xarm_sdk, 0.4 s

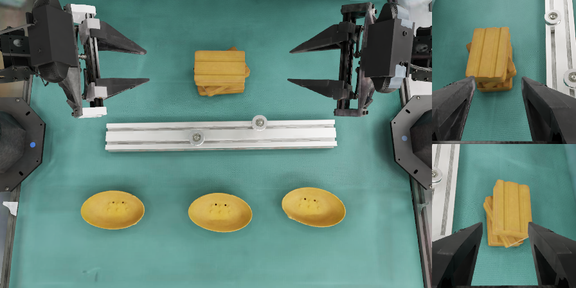R 83 -129 235, 20 83 -51, 94 -2 34, 38. L 85 125 234, 20 -83 -52, -97 -9 -23, 39. Camera -130 0 681, 20 0 -98, 0 -100 -1
right.set_servo_cartesian([82.6, -129.0, 235.1, 146.4, -52.0, 116.6])
right.set_gripper_position(491)
left.set_servo_cartesian([84.5, 124.8, 234.3, -156.4, -55.4, -104.4])
left.set_gripper_position(497)

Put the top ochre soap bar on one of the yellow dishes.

right.set_servo_cartesian([117.2, -106.3, 208.3, 166.3, -44.3, 96.4])
right.set_gripper_position(484)
left.set_servo_cartesian([119.0, 98.1, 208.0, -169.4, -44.8, -93.0])
left.set_gripper_position(492)
